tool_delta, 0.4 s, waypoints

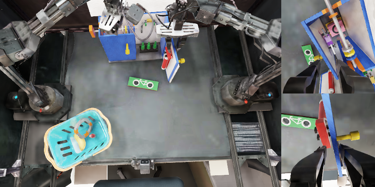R 131 585 341, 1 98 -19, 100 -1 1, 19. L -97 552 412, 10 99 -2, 36 -2 93, 27. Camera 814, -1 97 25, 100 1 0

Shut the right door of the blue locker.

R502472499505497522499 L515469467499501507501
